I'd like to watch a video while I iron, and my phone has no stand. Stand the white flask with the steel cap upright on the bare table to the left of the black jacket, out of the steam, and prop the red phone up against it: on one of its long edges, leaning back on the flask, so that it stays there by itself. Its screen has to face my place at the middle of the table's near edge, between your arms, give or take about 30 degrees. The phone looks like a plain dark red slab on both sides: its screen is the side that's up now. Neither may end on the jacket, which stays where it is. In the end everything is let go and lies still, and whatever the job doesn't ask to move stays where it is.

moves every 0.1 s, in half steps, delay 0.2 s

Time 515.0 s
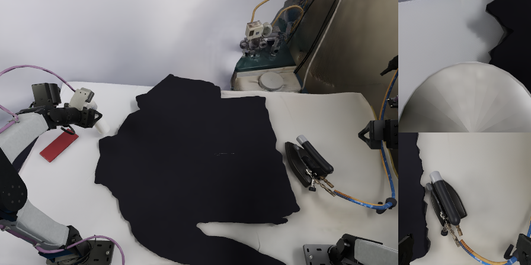C560 R624628319501588548600499499090 L399673374523576560594499467048

L419474563514498497490
L432480554514500497490
L461498535512504497490
L482512526512506497490
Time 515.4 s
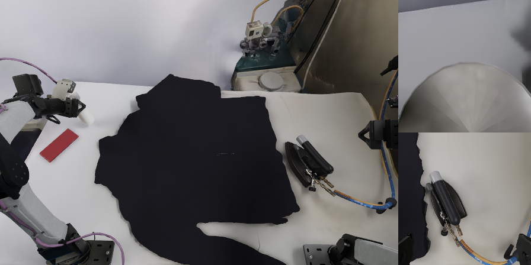C560 R624628319501588548600499499090 L382674384517576563597499475048

L501518516512508497490
L505518518516510497490
L509514515518510499490
L509512515516510499490
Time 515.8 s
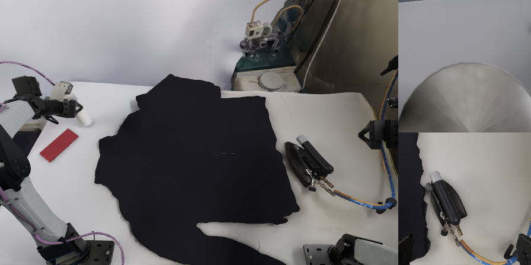C560 R624628319501588548600499499090 L378680385517577562597498476048

L509508509512510499490
L508508505508508497490
L510508501506508498490
L510508499506508498490
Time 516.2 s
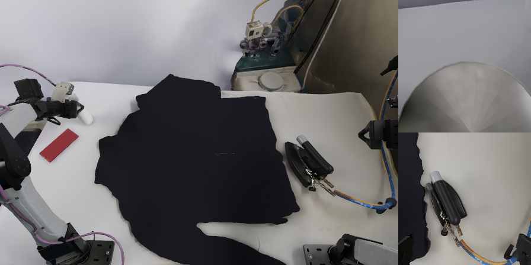C560 R624628319501588548600499499090 L378681387517574565597500475048

L510508499506508498490
L510508499506508498490
L510508497504506498490
L510508495502506496490
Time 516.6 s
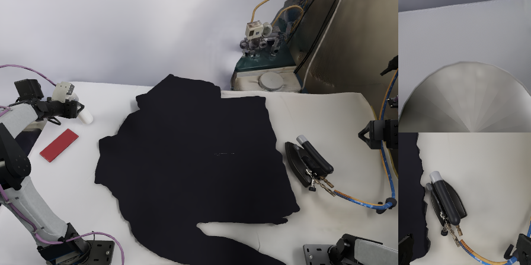C560 R624628319501588548600499499090 L378681388517573566597500474048

L507508493
L507508493
L507508493
L505508494
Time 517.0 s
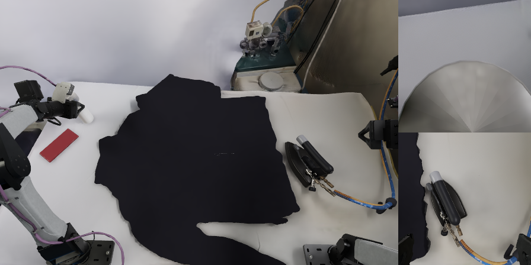C560 R624628319501588548600499499090 L379681388519571568596500473048

L502508494
L502508494
L503508494
L502508494
L502508494
L502508494
L502508494
L502506494
L502506494
L502506494
L502504496496500500525
L500502500496500500525
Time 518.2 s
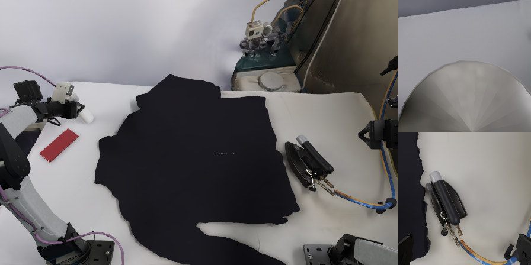C560 R624628319501588548600499499090 L379681388519571568596500472048

L500502500496500500528
L495494510502500502507
L491484517506500503500
L490480521510500505500
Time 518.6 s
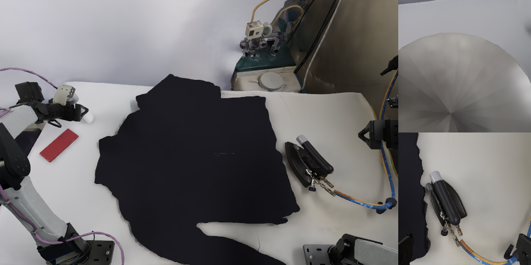C560 R624628319501588548600499499090 L380683385522574563596496472077

L488476523511498507500
L488474525513498507500
L483460509513498507500
L479446494511498507500
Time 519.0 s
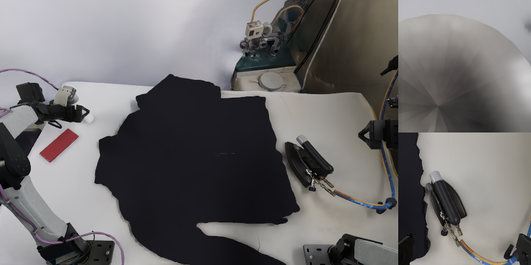C560 R624628319501588548600499499090 L380684385522575563596495472078

L471426460505500508500
L464406429501502508500
L451426414485510515505
L448466410470516521505
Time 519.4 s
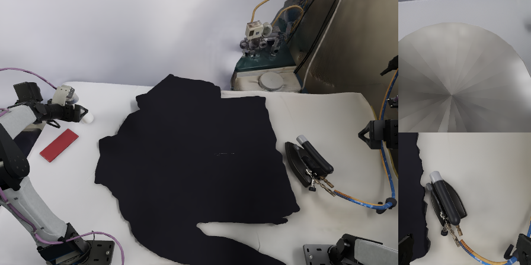C560 R624628319501588548600499499090 L377679382521574563596497472078

L451512414454524522505
L452542410442526525500
L448564404434526525500
L447570394430524526500
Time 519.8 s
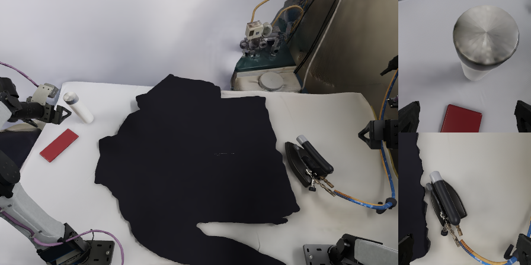C560 R624628319501588548600499499090 L368672373517583553593504464084

L447560394432524526500
L447550396436524525500
L450544404442522525505
L454542409446520523505
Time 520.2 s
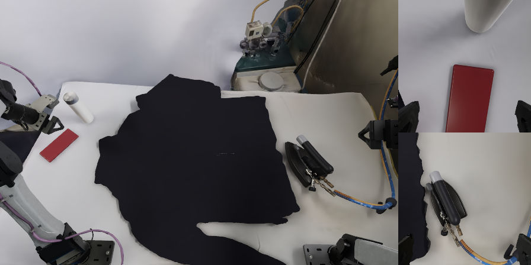C560 R624628319501588548600499499090 L359682363510596525588503452084

L464548425455514518500
L471554440465512513500
L480548455477506510500
L489544465482504505500
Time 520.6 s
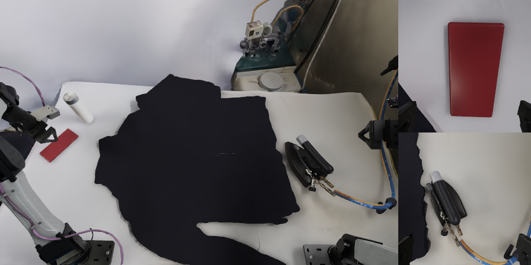C560 R624628319501588548600499499090 L354689355502600507583502444088

L494530470486502503500
L494520476490500503500
L494514478490500503500
L496512476490498501500
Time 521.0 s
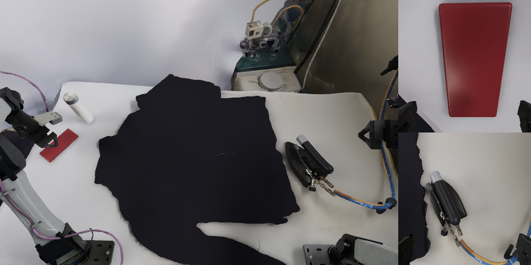C560 R624628319501588548600499499090 L352693354500600503582502443088

L498510476490498501500
L498510476490498501500
L498510478492498501500
L501506484494498498500
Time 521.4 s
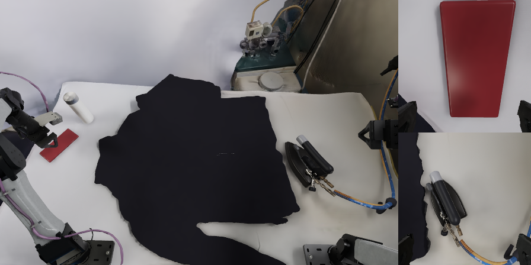C560 R624628319501588548600499499090 L352694353500600502582501443088

L501500490
L502498496
hold
hold
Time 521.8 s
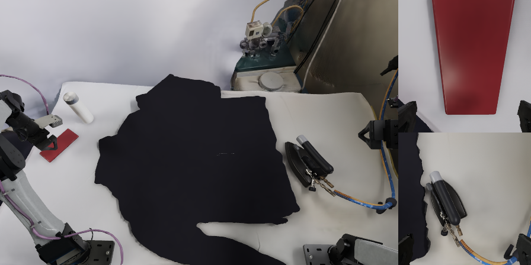C560 R624628319501588548600499499090 L352695351500600499582500443088

hold
hold
L498498504
L500498504
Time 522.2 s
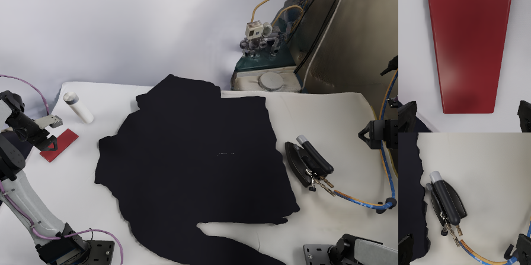C560 R624628319501588548600499499090 L352695350500600499582499443088

L500498504
L498498504
L498498504
L500514498
L499532490
L501548488
L499554488
L496548498
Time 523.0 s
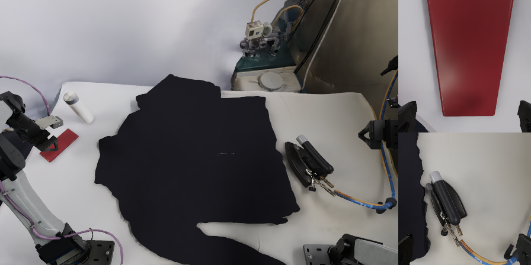C560 R624628319501588548600499499090 L352698349501600498582498443088

L496546504
L498542502
L500538500
L500526498500502502492
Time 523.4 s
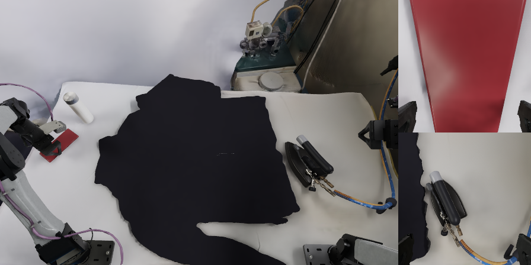C560 R624628319501588548600499499090 L352704349500600499583499444088

L502518498500502500492
L502512496500502500495
L503512494
L503512494
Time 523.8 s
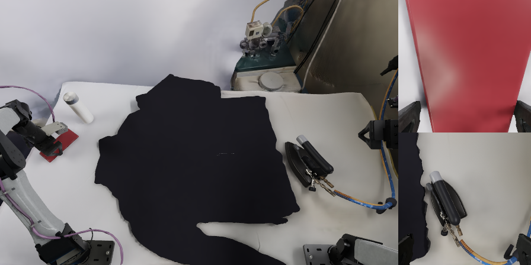C560 R624628319501588548600499499090 L352706349500600500583500444081

L503512492
L503512494498502500460
L503512492498502500460
L503512494498500500460
L503512494498500498460
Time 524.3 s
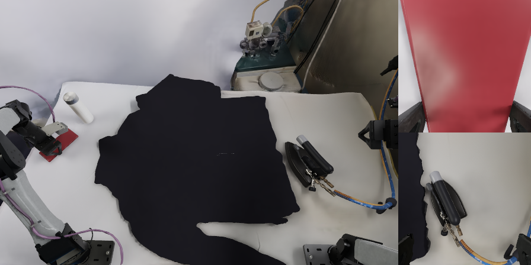C560 R624628319501588548600499499090 L352706349500600500582500443072

L503512494498500498460
L503512492
L503512492
L503490492
L503470492
L521432492502506500490
L538396493506510500490
L578386494516520501490
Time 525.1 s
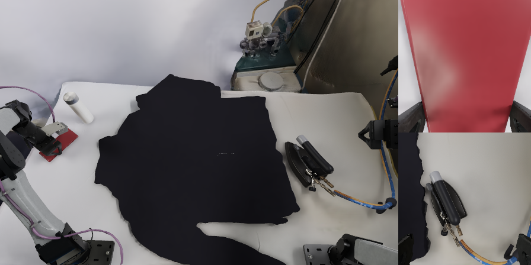C560 R624628319501588548600499499090 L352706349500600499582500443072

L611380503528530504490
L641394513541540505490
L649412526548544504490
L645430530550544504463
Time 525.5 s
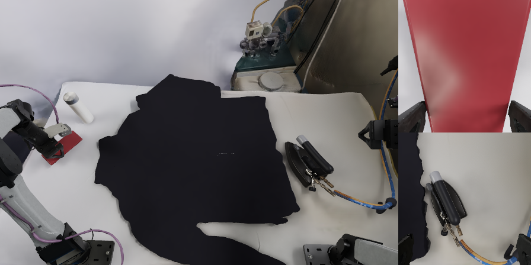C560 R624628319501588548600499499090 L367695343500600503574501433037

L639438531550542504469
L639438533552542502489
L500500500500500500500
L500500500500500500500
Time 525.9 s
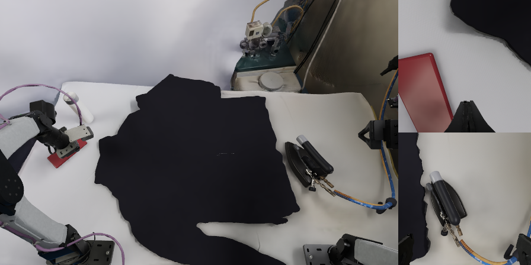C560 R624628319501588548600499499090 L392690341503598518556514418000

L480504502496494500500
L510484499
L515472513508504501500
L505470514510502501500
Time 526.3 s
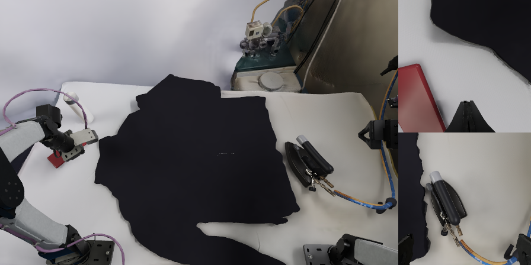C560 R624628319501588548600499499090 L391694339503599514557510418000

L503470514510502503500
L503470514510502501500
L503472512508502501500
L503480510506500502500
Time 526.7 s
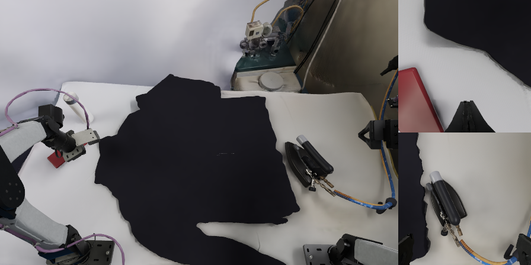C560 R624628319501588548600499499090 L392692339503599516556511418000

L503488508
L500492506
L498494504
L498494504
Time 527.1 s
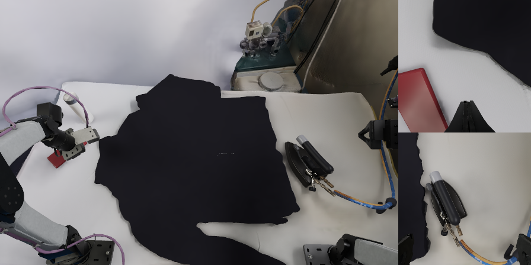C560 R624628319501588548600499499090 L392691340503598518556513418000

L498494504
L498496504
hold
hold
hold
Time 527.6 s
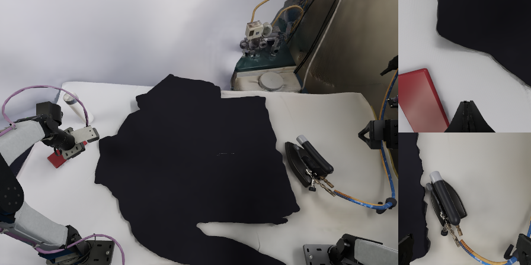C560 R624628319501588548600499499090 L392690341502598519556514418000

hold
L484496501498496500514
L470492502494492500513
L440486507490484501534
L418490505484478499524
L405502498476472498537
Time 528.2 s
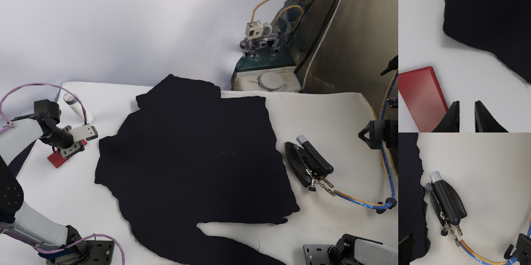C560 R624628319501588548600499499090 L389686343502598520558516420024

L407510488470472498525
L416514485470474496528
L422516480470476496516
L442536479474480496520
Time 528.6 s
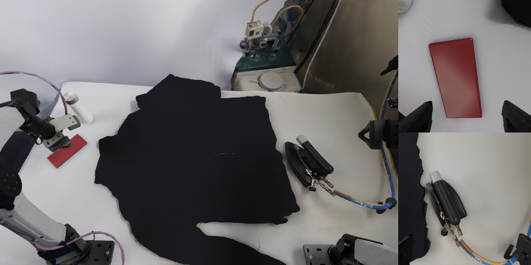C560 R624628319501588548600499499090 L373681348498599516569513429068

L458556477476486496512
L482566475480492496508
L490564481484496495500
L493548487488496497500
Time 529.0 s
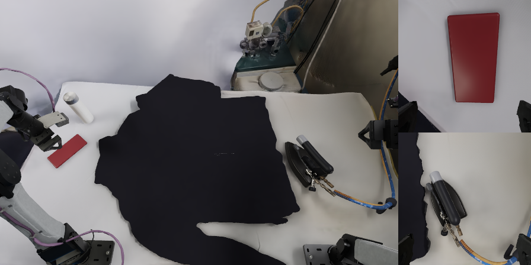C560 R624628319501588548600499499090 L365684347498600508575507434088

L493540487490496497500
L495538486490496497500
L495536486492498499500
L495536486492498499500
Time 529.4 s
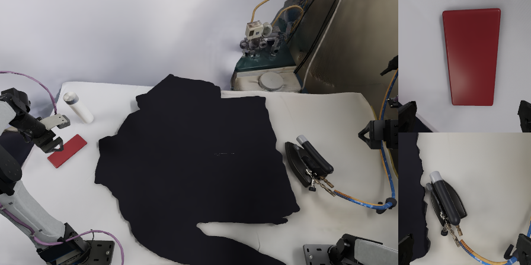C560 R624628319501588548600499499090 L365686347498600507575506434089

L495536486492498499500
L497534484490498497500
L499524486492498497500
L499512492
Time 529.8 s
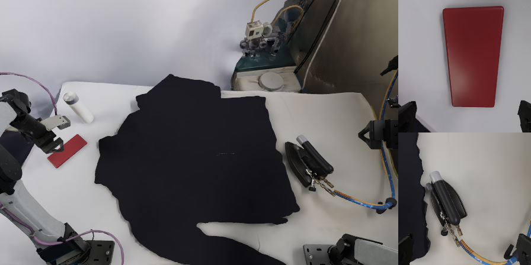C560 R624628319501588548600499499090 L364689346498600505576504435089

L502500496
hold
hold
hold
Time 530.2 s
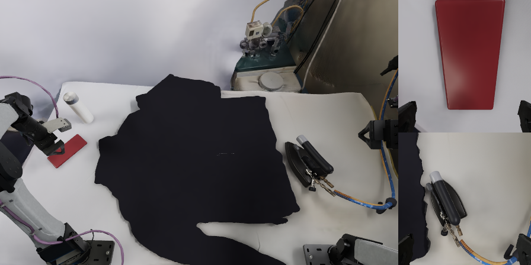C560 R624628319501588548600499499090 L364690345499600503576503435089

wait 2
L499514492
L495530488496500498500
L491548485496498498500
L485554489496498500500
L488558495
L490554503
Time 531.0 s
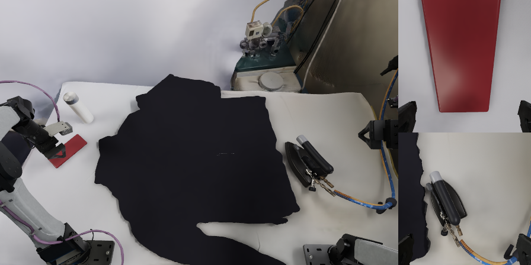C560 R624628319501588548600499499090 L364696342501600499577499436089

L493546509
L493542511504502504500
L493536511504502504500
L493532511
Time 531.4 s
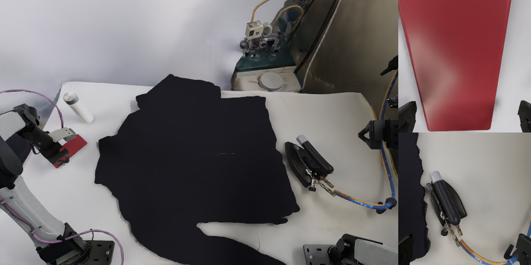C560 R624628319501588548600499499090 L364703341501600497577498437089

L493520511
L495514510
L495514506
L497514506
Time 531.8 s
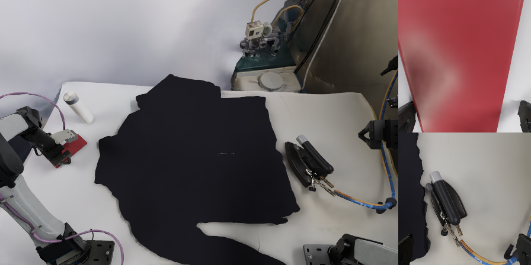C560 R624628319501588548600499499090 L363705341501600498577498437089

L497514506
L497514506
L497514506
L497514506
L497514506
L497514506
L497514506
L497514506
L497514506
L495512508502502502491
L493508509502502502491
L495508508502502500460
L498506506502502498460
L498506504500502498460
L498506504500502498460
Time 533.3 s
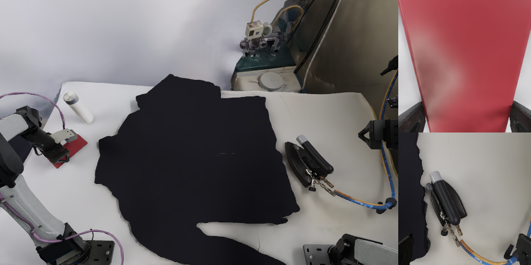C560 R624628319501588548600499499090 L362706342499600499577500437072

L498506504500502498460
L498506506
L498506506
L500506504
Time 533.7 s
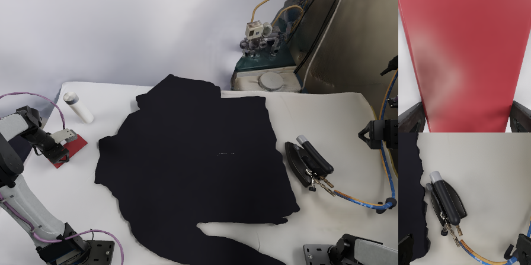C560 R624628319501588548600499499090 L362706342499600499577499437072

L500506502
L500506502
L500506502
L500506502
L500508502
L500508502
L500506502
L500508502
L500506502
L500506502
L500506502
L500506502
L500486502
L500464502
L500452502
L500440504
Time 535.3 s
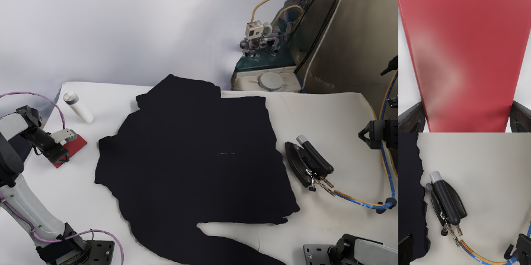C560 R624628319501588548600499499090 L362706342500600498577499436072

L500444504
L498450504
L498456504
L498456506506500502490
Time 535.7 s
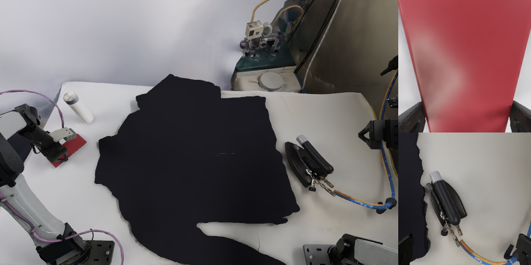C560 R624628319501588548600499499090 L362704342501600496577497436072

L497456508506500503490
L497456508508500503490
L497458508508500503490
L497464508508500503490
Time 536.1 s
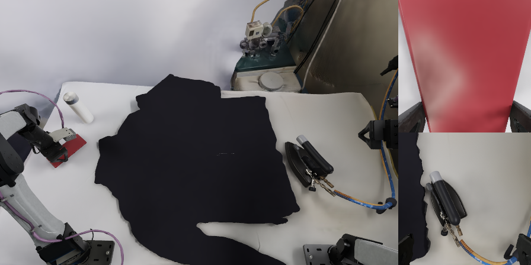C560 R624628319501588548600499499090 L362703341501600496577496436072

L498472506506500502490
L498486506
hold
L502504500
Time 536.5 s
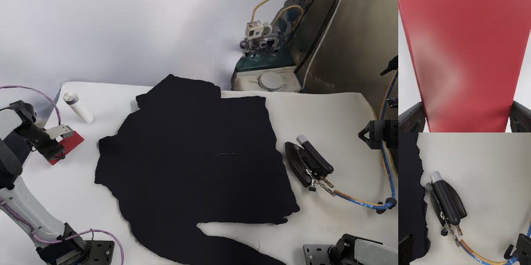C560 R624628319501588548600499499090 L362698342499600499577500436072

L502504500
L502504500
L502504500
L502504500
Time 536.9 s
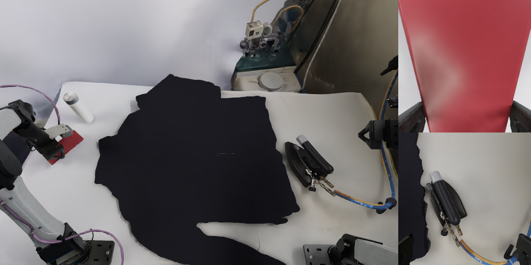C560 R624628319501588548600499499090 L362698342500600499577500436072

L502504500
L500504500
L500504500
hold
L516490499502504502490
L532476499506508502490
L558454497512516501490
L578434502518522501490
L599428506526528502490
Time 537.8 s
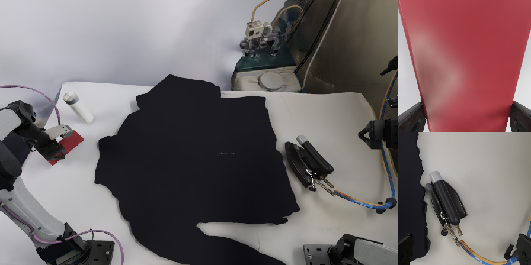C560 R624628319501588548600499499090 L364696341500600500576500435072

L607432507528530500490
L617446505528534500490
L621454506530536500490
L633466507534538499490
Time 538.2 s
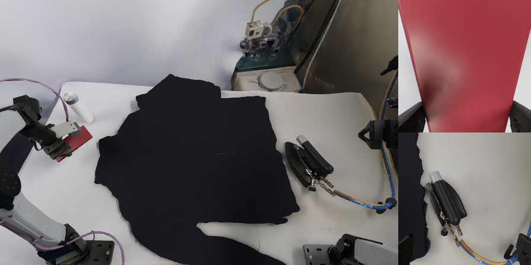C560 R624628319501588548600499499090 L381684340500599512565509424072

L641472511538540499490
R478506502500496504500 L646476514542540501490
R456510504503490510500 L646476520544540500490
R416520507505482518491 L646474524546538498490
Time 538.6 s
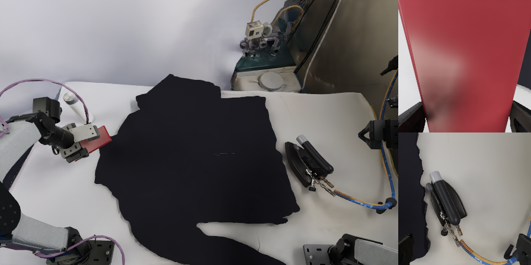C560 R624628320501588548600499499090 L404679338505596526545521413072

R388526507508478525491 L645470528548536496490
R362526511513474533488 L645470528548534496490
R353524516513472537493 L645468528548534496490
R347524521515472539490 L645466530550532498490
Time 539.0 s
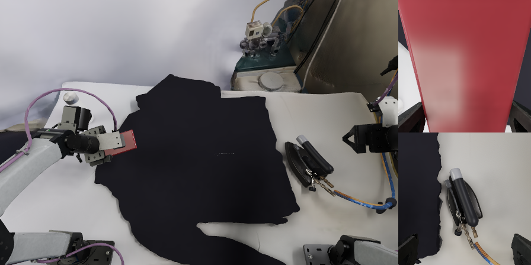C560 R609633319487587547599508512078 L429677337515590540522537410072

R345522525515472541493 L643462532552530496490
R345520525516474543489 L645458532554530494490
R344514527518474545492 L645454534554530494490
R342510529518474545489 L649454534553530492490
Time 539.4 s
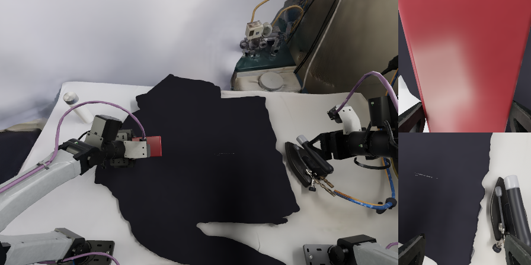C560 R585641320465582544592523531065 L453674336526582550500552415072

R340510529518472545493 L651460534554532494490
R344512533516472543491 L649460534552530492490
R348512530516472543494 L648450538553530490490
R362506527515476541492 L638438541551526488490
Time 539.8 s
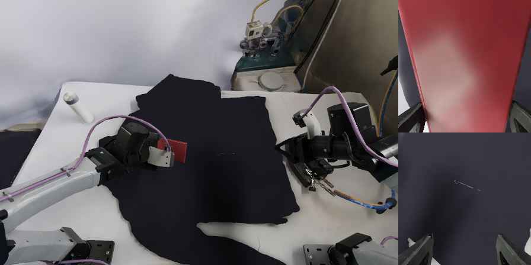C560 R561646322443572540580537547052 L475674334538574556482565427072

R374500524515478539495 L632428543551524484490
R397492520515482533494 L610430539545518484490
R413490519512484529500 L593438535539516485490
R431490514510486523500 L577446530533512485490
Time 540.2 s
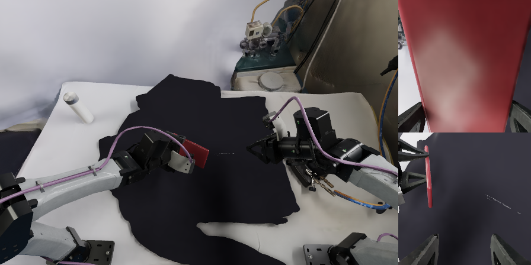C560 R542651324429561535568546557044 L494671335549565559470575441072

R441494509508488521500 L571450528531510485490
R458494505505492516500 L554454526525504486490
R474494502505494512500 L542456525521500484490
R486494501503496508500 L532458523519498484490
